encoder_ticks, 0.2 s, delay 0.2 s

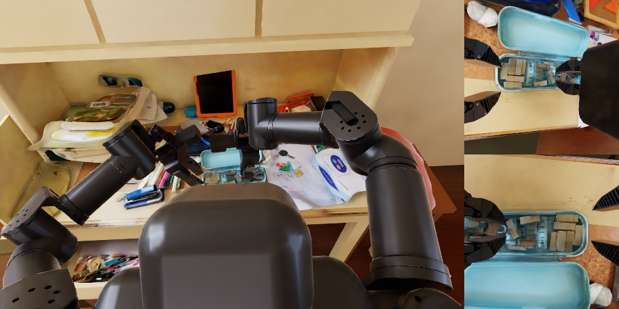R joints 78 -167 -59 -72 -47 39 52, 548 -60 29, 2 9 -100, 100 8 3, 20. L joints -60 38 -58 -92 7 46 -69, 527 97 54, 4 -51 -86, -100 -8 0, 39. Camera -65 -8 803, 68 -1 -74, -4 -100 -3
2930,149,1376,1227,1508,2497,2635,20,1368,2477,1390,1003,2132,2572,1257,39

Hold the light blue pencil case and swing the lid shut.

2898,187,1373,1146,1516,2497,2588,35,1368,2477,1390,1003,2132,2572,1257,0
